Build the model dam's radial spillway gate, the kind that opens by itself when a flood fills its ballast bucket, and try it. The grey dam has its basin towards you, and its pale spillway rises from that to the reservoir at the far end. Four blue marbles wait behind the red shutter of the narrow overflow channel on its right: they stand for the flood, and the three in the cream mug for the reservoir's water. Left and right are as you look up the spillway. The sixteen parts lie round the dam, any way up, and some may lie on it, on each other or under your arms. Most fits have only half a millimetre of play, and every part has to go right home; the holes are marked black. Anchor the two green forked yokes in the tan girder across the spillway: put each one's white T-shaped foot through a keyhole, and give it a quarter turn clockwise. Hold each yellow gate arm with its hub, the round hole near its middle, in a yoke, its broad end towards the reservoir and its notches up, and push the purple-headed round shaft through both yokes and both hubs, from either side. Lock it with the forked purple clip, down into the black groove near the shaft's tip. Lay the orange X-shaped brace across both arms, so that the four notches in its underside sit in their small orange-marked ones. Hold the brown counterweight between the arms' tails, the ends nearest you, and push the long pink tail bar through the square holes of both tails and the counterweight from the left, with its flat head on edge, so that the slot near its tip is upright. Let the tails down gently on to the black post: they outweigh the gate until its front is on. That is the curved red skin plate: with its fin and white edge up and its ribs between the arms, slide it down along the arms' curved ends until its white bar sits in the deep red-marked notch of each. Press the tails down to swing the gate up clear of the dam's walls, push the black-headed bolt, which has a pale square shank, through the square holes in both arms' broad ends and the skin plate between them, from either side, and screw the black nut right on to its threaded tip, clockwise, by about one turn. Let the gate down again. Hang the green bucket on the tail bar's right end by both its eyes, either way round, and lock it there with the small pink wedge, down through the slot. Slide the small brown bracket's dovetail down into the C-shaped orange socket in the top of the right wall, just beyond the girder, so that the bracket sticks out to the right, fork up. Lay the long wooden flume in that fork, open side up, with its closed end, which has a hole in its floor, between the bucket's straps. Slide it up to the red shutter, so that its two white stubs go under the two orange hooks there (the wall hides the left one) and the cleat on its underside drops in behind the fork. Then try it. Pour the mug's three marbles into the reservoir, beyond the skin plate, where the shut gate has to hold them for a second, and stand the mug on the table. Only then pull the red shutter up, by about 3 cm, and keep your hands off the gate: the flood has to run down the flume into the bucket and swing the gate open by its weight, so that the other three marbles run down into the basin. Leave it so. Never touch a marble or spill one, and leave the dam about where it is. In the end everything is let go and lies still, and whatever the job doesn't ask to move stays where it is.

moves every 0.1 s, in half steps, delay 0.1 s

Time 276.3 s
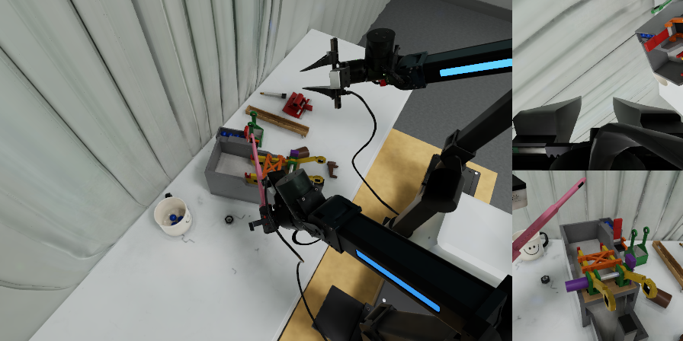C559 R527639403402517497516582446041 L504672325453581536413465465026

R437500429563452528495 L464452503496526541490
R445504427561454531495 L474464504499518530490
R451512422559456533500 L486476505501510516490
R457516420560458537500 L493484507503506508490
R464524417558460541500 L497486508504504504490
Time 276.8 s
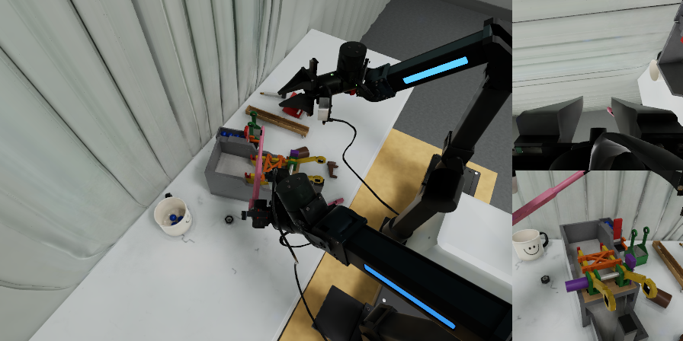C559 R513639386406503465505600496036 L498665324441570540420444481026

R470528416558460543500 L497486508504502504490
R478534416554462545500 L499486508504502504490
R484538413553462547500 L499486508506502503490
R493542418549466548495 L499486508506502503490
R499544424545470548495 L499486508506502501490
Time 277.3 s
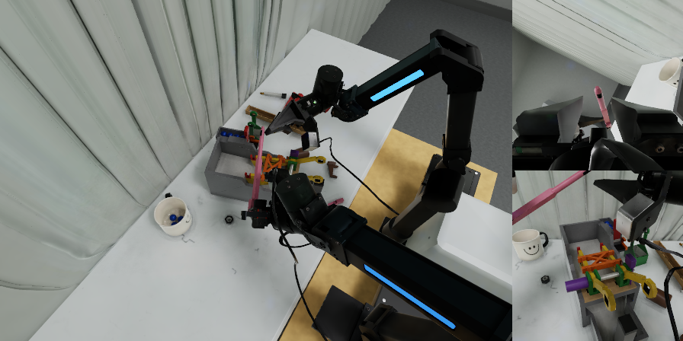C559 R506646366423493436464587534035 L498665324441570540420443481026

R503538444531478535500 L499488508506502501490
R503528462520484524500 L499488508504504502490
R502516482509492511500 L499488508504502502490
R501514494 L499488508504502502490
R500512498 L499486508506502501490
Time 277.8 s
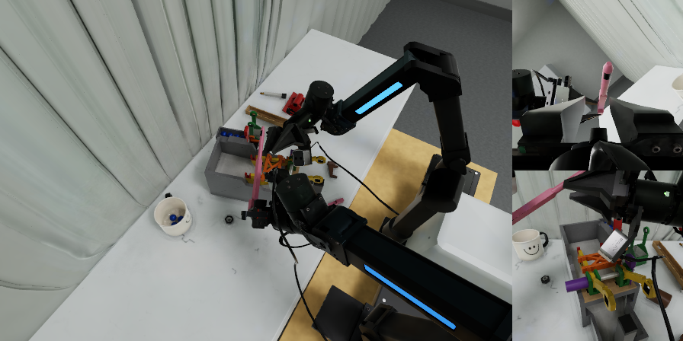C559 R507650356435490424440567543032 L498665324441570540420443481026

R500514498 L499486510506502501490
R500514498 L499486510506502501490
R500514498 L499486508506502501490
R500516498 L499486510506502501490
R500516498 L499486508506502501490
R500512498 L499486508506502501490
R500510498 L499488510506502501490
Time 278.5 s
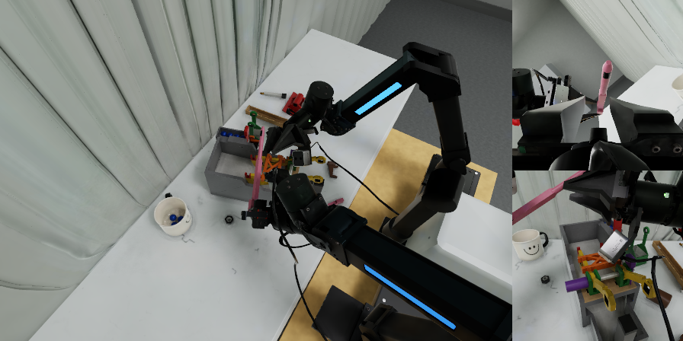C559 R507651356435490424440567543032 L498665324441570540420443481026

R500510498 L499486508506502501490
R500508498 L499486508506502501490
R500506498 L499486508506502501490
L499486510506502501490
L499486510506502501490
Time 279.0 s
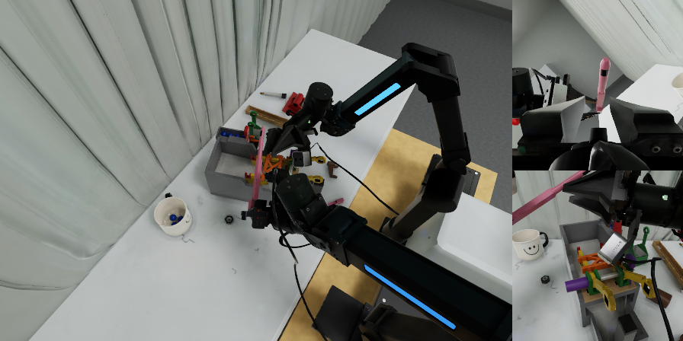C559 R507652356435491424440568542032 L498665324441570540420443481026

L499488508
L499488508
L499488508
L499488508
L499488508
L499490506
L498494504
L498496502
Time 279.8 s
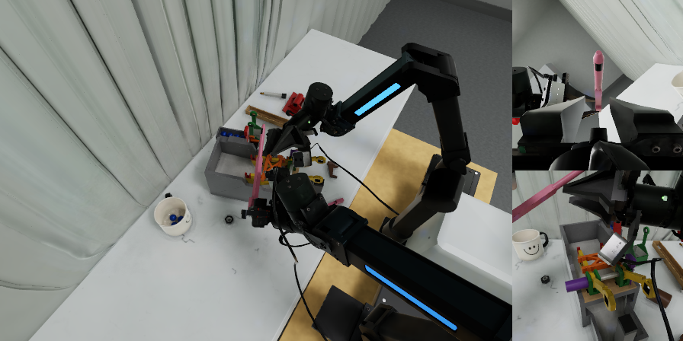C559 R507652356435491424441568542032 L498664324441569542420443481026

hold
L498496502
R495498492
R489498485
R480498478500500504500
R476496478503502506500
R478494480503502506500
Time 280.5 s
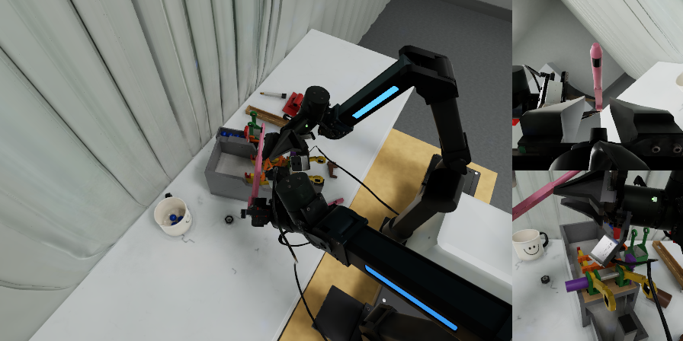C559 R505653353436491423440569541032 L497664325441569542420443480026

R485492489503502506500
R487496493
R487496493
R485494489
R485494491
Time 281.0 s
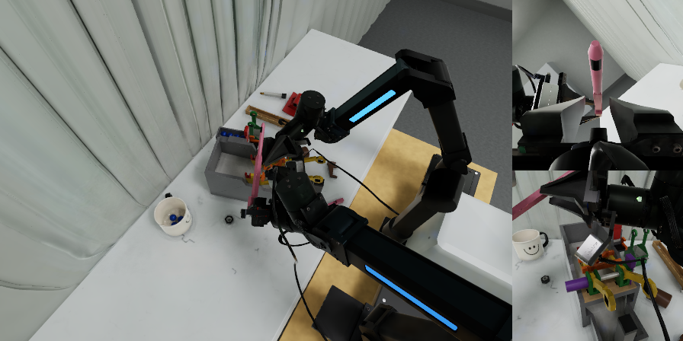C559 R502652349437490423439568542032 L497664325441568542420443480026

R489496495
R489496495
R489494493
R492494497
R494496501
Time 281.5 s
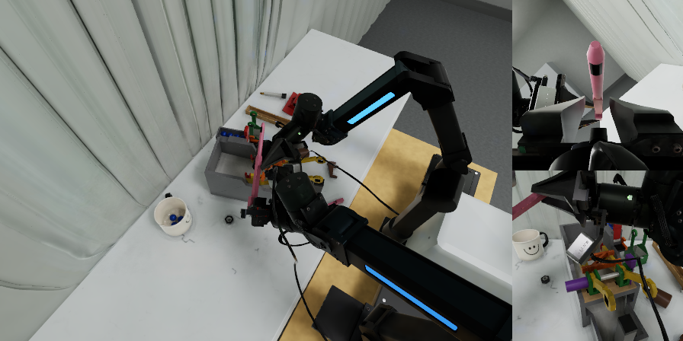C559 R500652346437490423439568542032 L497664325441568542420443480026

R494496505500502504469
R496496504500502504469
R498496502500502504484
R498494502500502504491
R498494502500502504491
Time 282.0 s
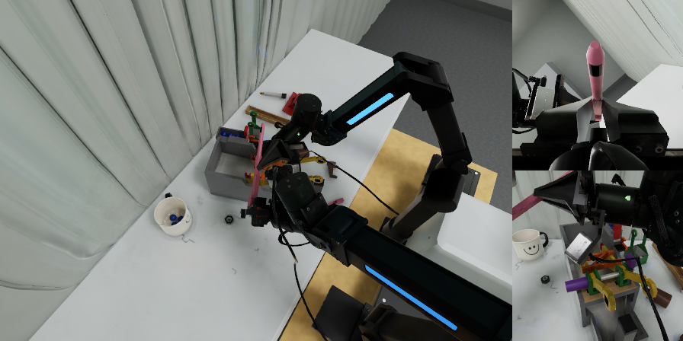C559 R500652346437490423439567542011 L497664325441568542420443480026

R498496504500502502491
R498494502
R498496502
R498496504
R498496504
R498496502
R498496502
R498496504
R498494504
R498496502
R498496502
R498494502
R498496502
R498496502
R498496502
R498496502
R498496502
R498496502
R498496502
R498496504
R498496502
R498496502
R498496502
R498496502
R498496502
R500498502
R500498502
hold
L502502500500500500514
L502502500500500500510
L502502500498500500507
R504502498
R504502498 L500502496
R504502498 L500502496
R504502498 L500502496
R504502498 L500502496
R504502498 L499502494
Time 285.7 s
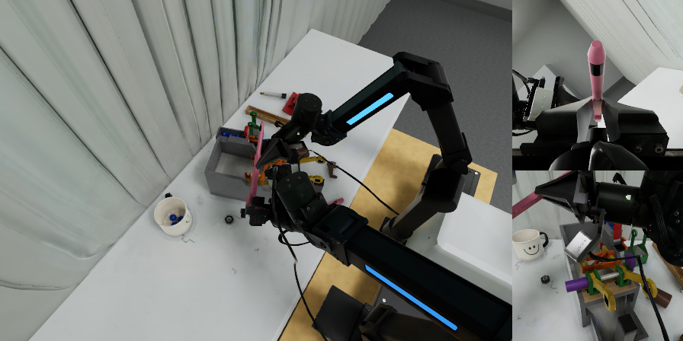C559 R499652347435489424439567543010 L497663325441568543420444479035

R502500498 L501500494
L511486489
L520474482
L528476475501496492500
L531486471504492482500
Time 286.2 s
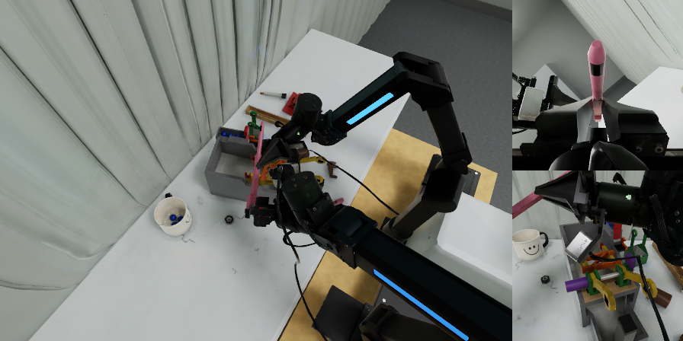C559 R499652347436490424439567543010 L500661324441568543420443480035

L528508473511484463500
L524526478515476446500
L522536480518468436500
L524538482520464432500
L527530484520462432500
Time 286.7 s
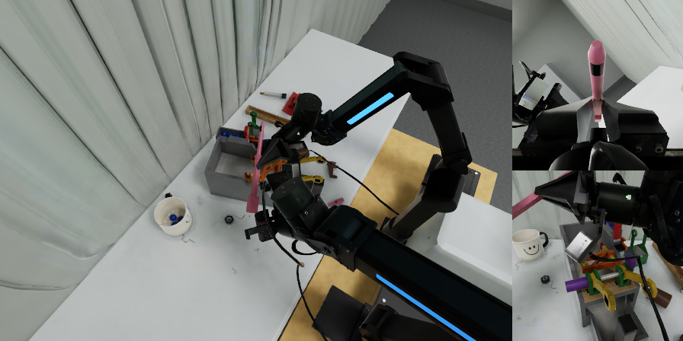C559 R499652347436490424439567542010 L505663318460581542411478459035

L529522485518460432500
L529514487518458432500
L529510487518456432500
L527504487516456432500
L525498490516456432500
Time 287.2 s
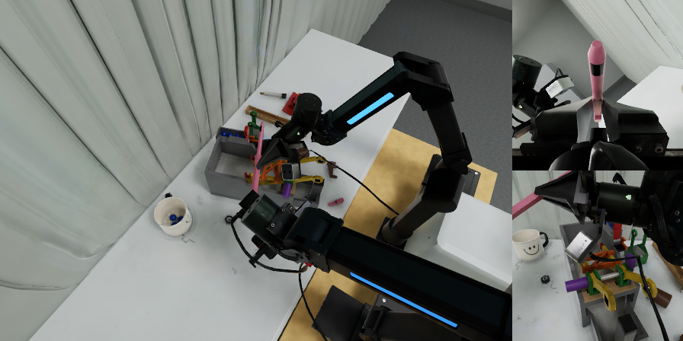C559 R499652347436490424439567542010 L510667315491588547434530432035

L523490492516454432500
L524484494514454432500
L520478494514454432500
L516474495514454432500
R500500498495500492491 L510470497514454432500
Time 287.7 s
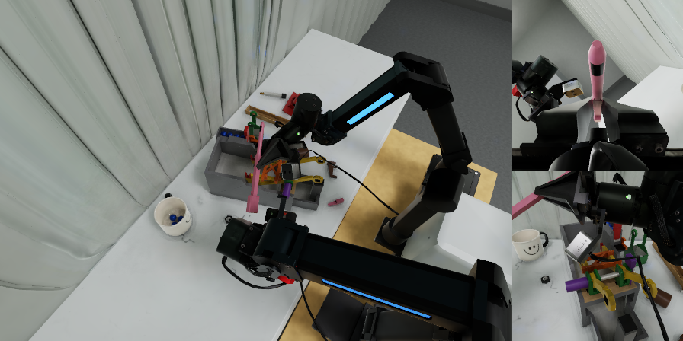C559 R499652347436490424439567542010 L514663314515579560489562422035

R500500498490500483491 L506466497514454432500
R500502496479502464491 L500462496514454430500
R500504496469504447491 L498458496516454430500
R503508494462506433491 L494458497516458434500
R506510495457508426491 L489458495514460438500
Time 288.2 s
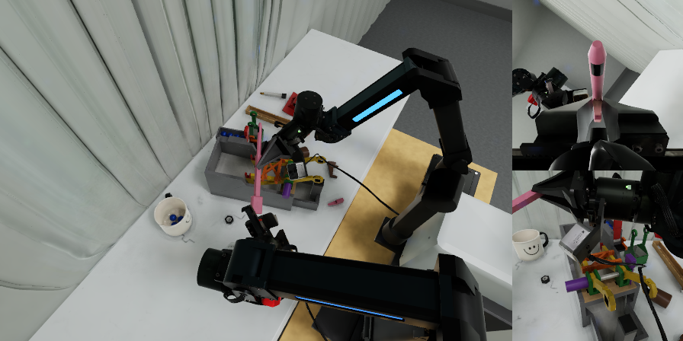C559 R500651346433495426458585532010 L512654313525559577550560438035

R512516495455510422491 L491468495510472453500
R516520495455510422491 L496478496507482465500
R522522494457512422491 L502490498504492482500
R526524494457514422491 L504496500501496490500
R532526493457516424491 L506498499
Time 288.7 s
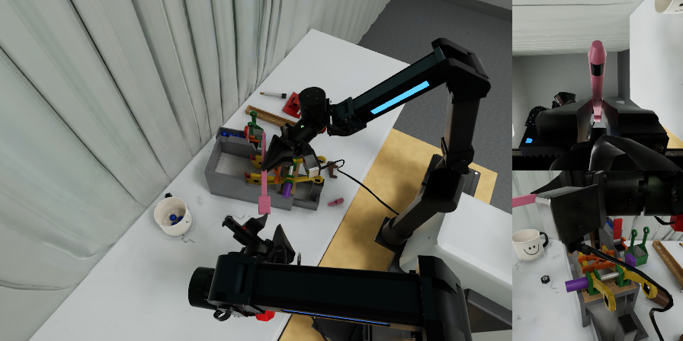C559 R503653345429510430510599505010 L509648313525547585574547452035

R535528493457518424491 L506500499
R541528492459522423491 L506500499
R548528494461524423491 L506500499
R550528493463524429491 L506500499
R550530495466524433491 L506500499
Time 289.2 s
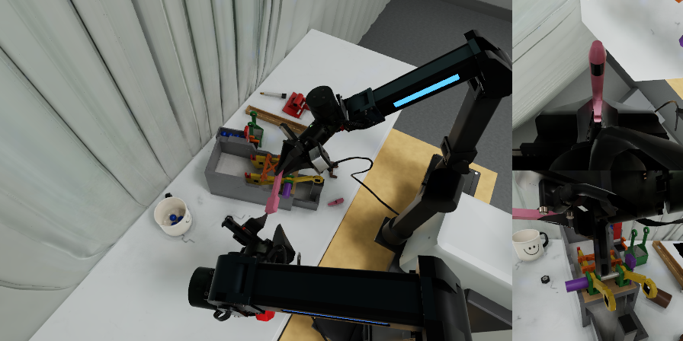C559 R513657343431533435564569467010 L509648313525547585575546453035

R538522497475518450491 L506500499
R528516497483514465491 L504500500
R514508497490508483491
R506502497495502492491
hold
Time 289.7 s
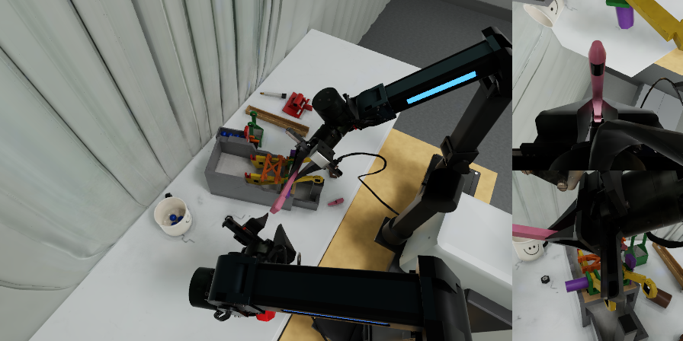C559 R520661343435544438576542451010 L509648313525546585576545453035

hold
R498496498
R498496498
R498496498
R498496498
R498496498
R498496498
R498496498
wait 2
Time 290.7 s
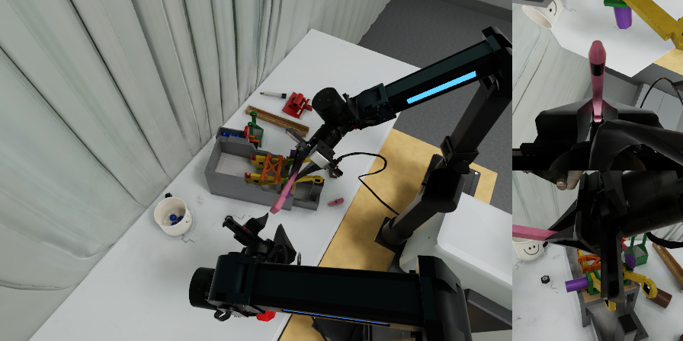C559 R520661343436545438576541450010 L509648313525546585575546453035

hold
hold
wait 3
L503504508
L503510516502502500500
L502514526
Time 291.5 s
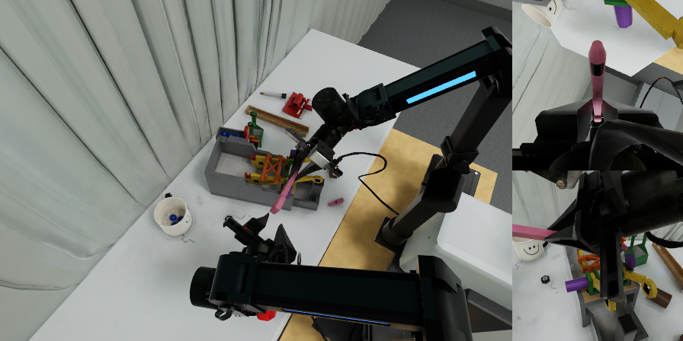C559 R520661343436544437577541450010 L510648313525546585576545453035

L501516528502500498500
L500516526
L497508516
L497506514
L501506514502500500500
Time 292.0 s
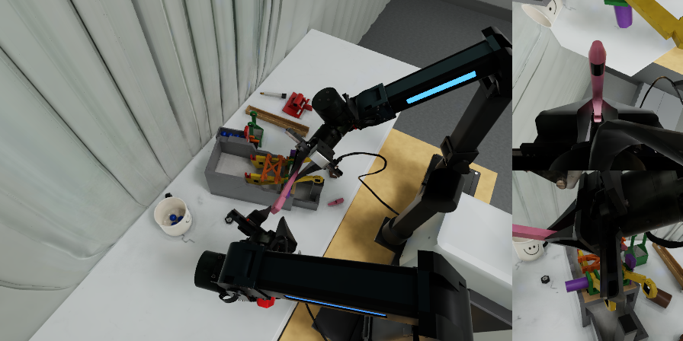C559 R520661343436544437577541450011 L511652319527545585575545452035

L501506514
L499506514
L499504512
L499502510
L499502512
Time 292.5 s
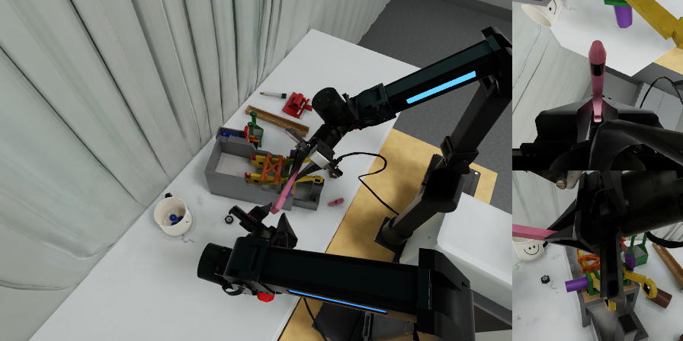C559 R520661343436544437577541450011 L512654322528544585575545452035

L499502508
L496500502
L496500500500498500465
L498500500500498500465
L498498500500498500480
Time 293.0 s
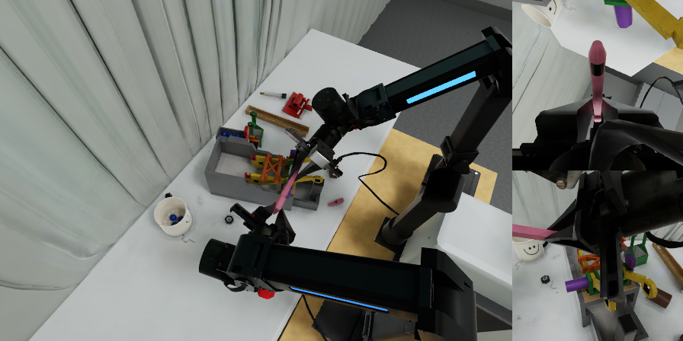C559 R520661343436544437577541451011 L512654323528544585575545452017

L498500500500500500486
L498500500500500500486
L498500500500500500486
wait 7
R500500502500502500514
R500500502500502500510
R500500500500500500506
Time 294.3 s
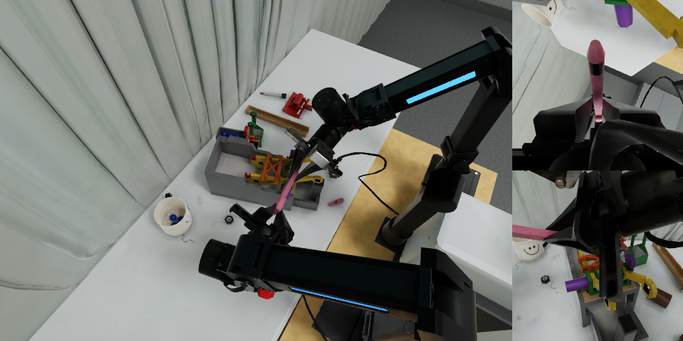C559 R520661343435544438576541450017 L512654323528544585576545452014

R504504500
R506506499
R506506497
R506506497
R506506497
R508504499
R510504501
R521496514
R532488525
R541482549500508496500
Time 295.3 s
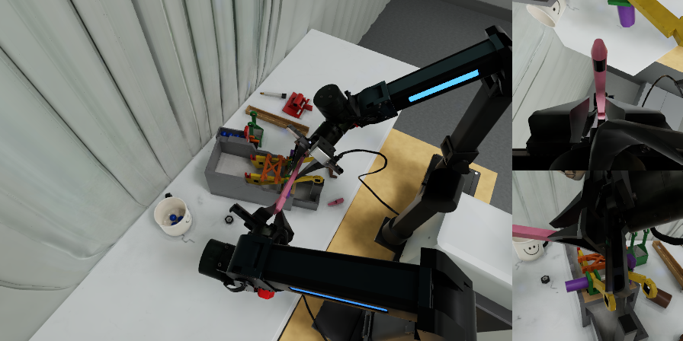C559 R520660344435543438576541449020 L512654323528544585576545452014

R546482568499518492500 L500504498
R549486594495538484504 L506520477497494488490
R548494610492554477500 L510536459494490478490
R553500620488566475506 L528560431494484460490
R559502621484570477500 L541574416497480450490
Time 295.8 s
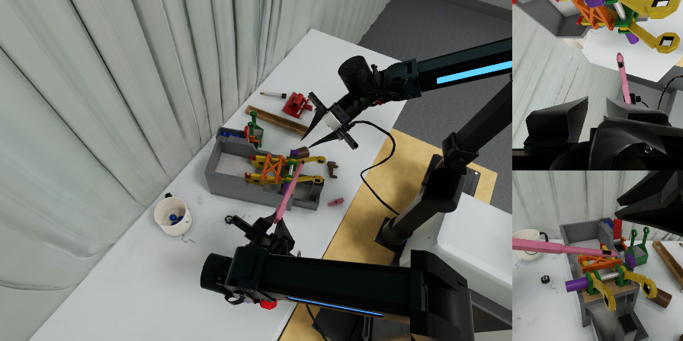C559 R531653367422547458560534428024 L513659317527544586582536456014

R569504616482572482506 L559576418505476441490
R574504612480572484500 L568570430513474441490
R582506605481572488505 L562552458516476452490
R590508600481574492500 L554538481515480466490
R597510592479574494506 L532520499510486481490
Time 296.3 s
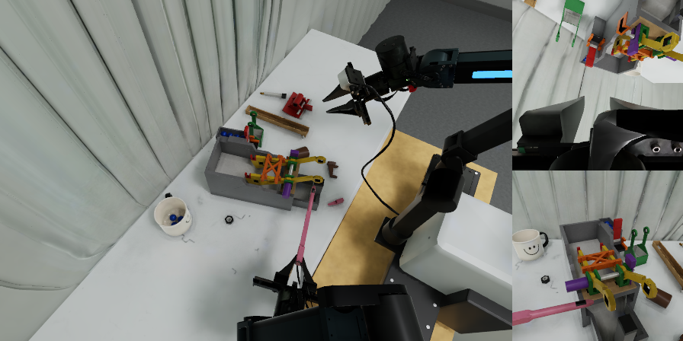C559 R548651395415552502509519402033 L526677301526528592597498474014

R600512587480574498500 L517510507505492491490
R605514577482574502506 L505500508504496496490
R611514570482574504500 L504496504503498494490
R608514560484570505500 L504496502503498494490
R603516551487566507500 L506494501501498494490
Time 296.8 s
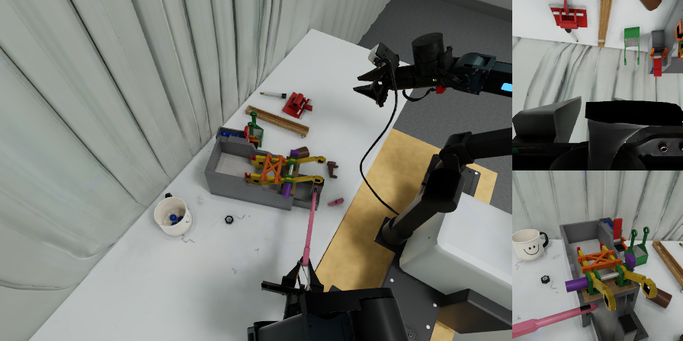C559 R572652415428553544450505413041 L529680301523524594597495478014

R577514531490548505500 L504492502501498494490
R554512519492532503500 L504492502501498494490
R527510508496516500500 L506494501501498494490
R512508501 L504494502501498494490
R506506497 L504492502501498494490
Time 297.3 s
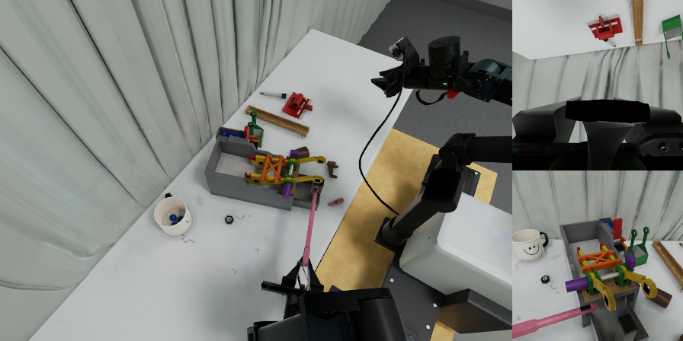C559 R585653421441553561427497432041 L529680301523524594597495477014

R504506498 L506492501501498494490
R504506498 L506494501501498494490
R504506498 L504494502501498494490
R504506498 L504494502501498494490
R504506498 L506494501501498494490
R504506498 L504494502501498494490
R504506498 L504492502501498494490
L506492501501498494490
L506494501501498494490
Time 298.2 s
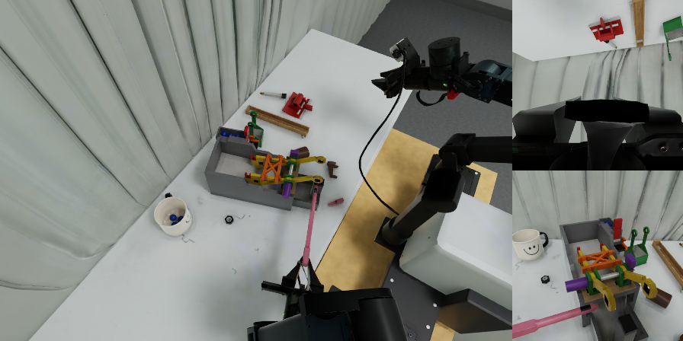C559 R586654421442554561426497433041 L529680301523524594597495477014

L504494502501498494490
L504494502501498494490
L506494501501498494490
L506494501501498494490
L504494502501498494490
L504494502501498494490
L504494502501498494490
L506494501501498494490
L506494501501498494490
L504494502501498494490
L504494502
L504494502
L504494502
R492502501492502505500 L504494502
R486504499485504507500 L504494502
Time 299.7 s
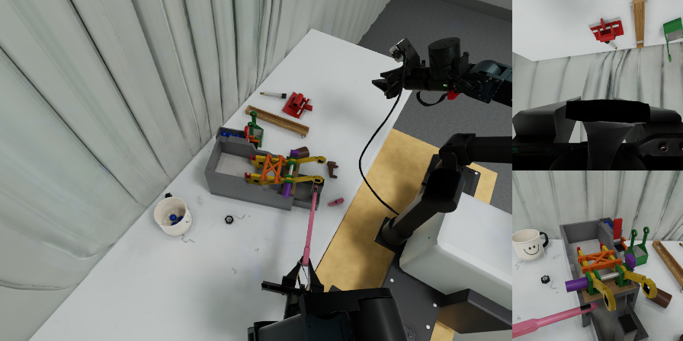C559 R586654421442554561426497433041 L529679301523524594597495478014

R470508499467512515505 L504496502
R458510498456518522505
R447522497442528525500
R441526495436534526500
R439532492434538524500
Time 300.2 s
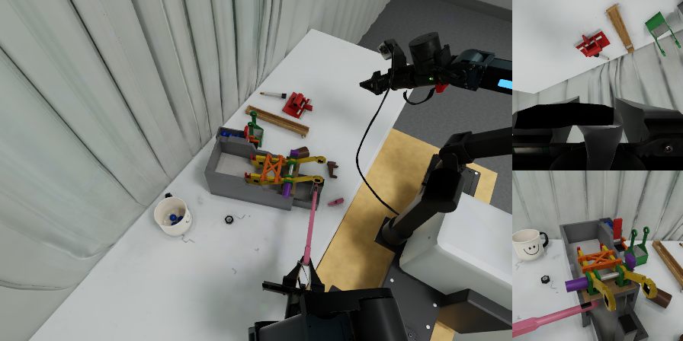C559 R579658421443564552421474445046 L529679301523523595597493479014

R439534490432540522500
R439540488433544518505
R438544486435548514505
R440550483437550510500
R442554481436552506500
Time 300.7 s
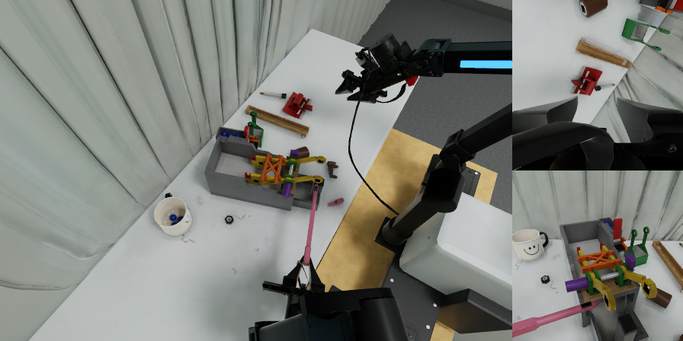C559 R562669418448580530416445499051 L529679301522523595597493479014

R444560477438554502500
R445564473440556497500
R449570469443560493505
R453574466445562489505
R458580462446564485500
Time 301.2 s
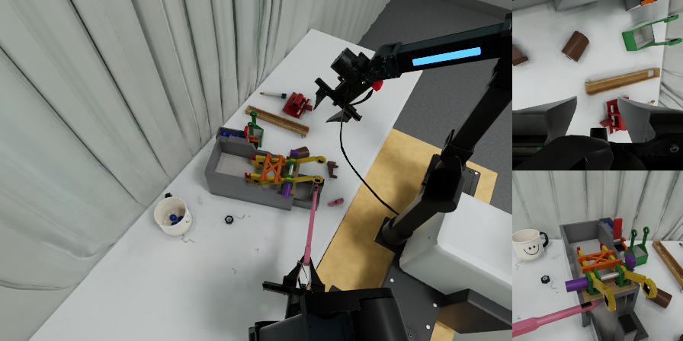C559 R548684411458590511428460556054 L529679301522523595597493479014

R462584459448564483500
R470582457456560480500
R478578458460558478500
R489558469472544480500
R498540478481532486500
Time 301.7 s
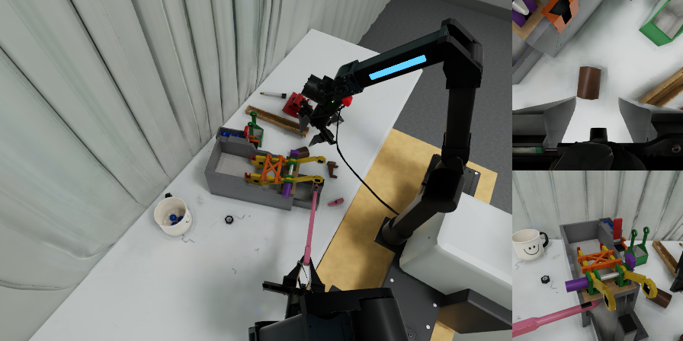C559 R539702402471596495459492591055 L529679301522523595597493479014

R503520488489518491500
R505512493493508493500
R508508495495504494500
R510510495495502494500
R510510495495502494500
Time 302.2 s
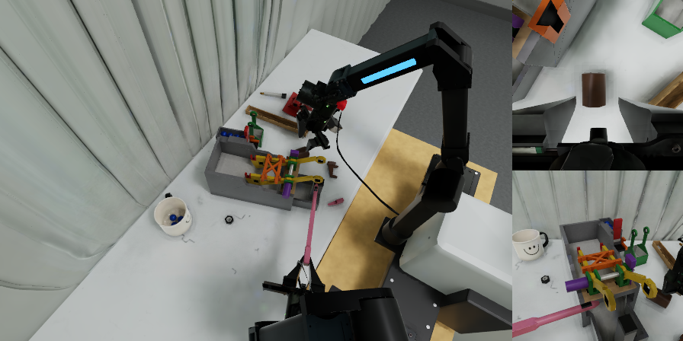C559 R538705401474596493468498595055 L529679301522523595597493479014

R510510495497502494500
R510510495497502494500
R510510495495502494500
R510510495497502494500
R510510497497502494500
R510508497497502494500
R510510497497502494500
R510510497497502494500
R510508497497502494500
R510508497497502494500
R510510497497502494500
R510510497497502494500
R510508497497502494500
R510510497497502494500
R510510497497502494500
R510508497497502494500
R510508497497502494500
R510510497497502494500
R510510497497502494500
R510508497497502494500
R512512497495502492500
R514514495495502492500
R514514495495502492500
R514512495495502492500
R514512495495502492500
R512510497495502494500
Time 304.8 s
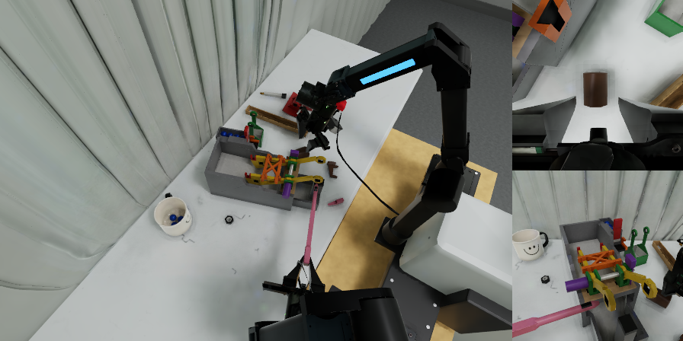C559 R538705400475597492467499595055 L529679301522523595597493479014

R508506497498502496500
R506504499
R506504499
R506504497
R508506497
R508506497
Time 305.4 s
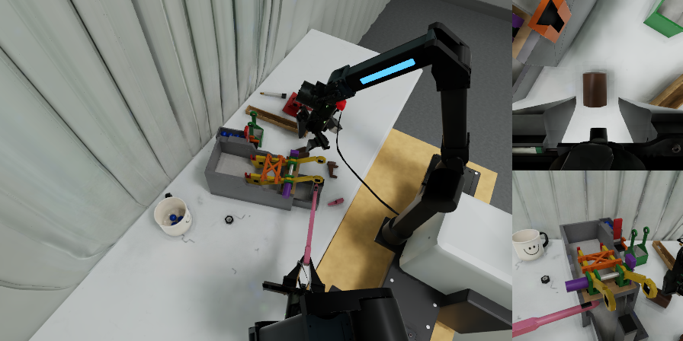C559 R538705401475596493468499595055 L529679301522523595597493479014

R508506497
R510508497
R510508497
R510508497
R510508495
R510508497
R510508497
R510508497
R510508497
R510508497
R508506497
R504504498
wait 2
